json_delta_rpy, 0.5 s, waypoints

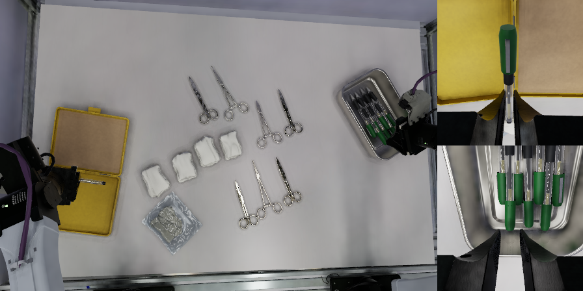R 405 -384 63, 33 21 -92, 49 -87 -2, 21. L 299 435 100, 17 21 -96, 97 -17 14, 7. Camera 303 199 850, 10 -13 -99, -1 -99 13

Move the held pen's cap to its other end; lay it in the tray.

{"right": {"position": {"x": -7.6, "y": 55.0, "z": 66.4}, "rotation": {"roll": 7.2, "pitch": 3.7, "yaw": 0.5}, "grip": 0.43}, "left": {"position": {"x": -5.5, "y": 0.2, "z": 7.3}, "rotation": {"roll": 2.9, "pitch": 16.0, "yaw": -54.9}, "grip": 0.00}}
